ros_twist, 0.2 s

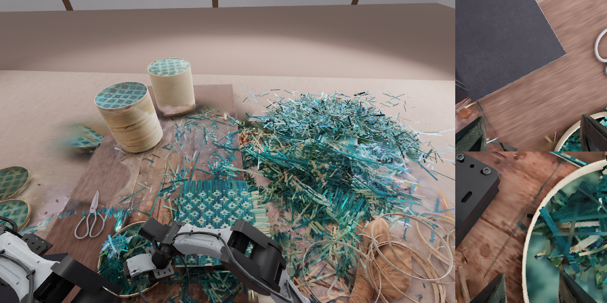R 126 244 66, -36 55 -75, 85 53 -2, 38. L 144 546 193, 17 37 -91, 91 -41 0, 70. Camera -79 -11 847, 70 -1 -71, -3 -100 -1

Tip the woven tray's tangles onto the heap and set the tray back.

right_twist: {linear: {x: -0.002, y: 0.000, z: -0.003}, angular: {x: 0.00, y: 0.00, z: 0.00}}
right_gripper: {position: 0.038}
left_twist: {linear: {x: 0.000, y: 0.000, z: 0.000}, angular: {x: 0.00, y: 0.00, z: 0.00}}
left_gripper: {position: 0.070}
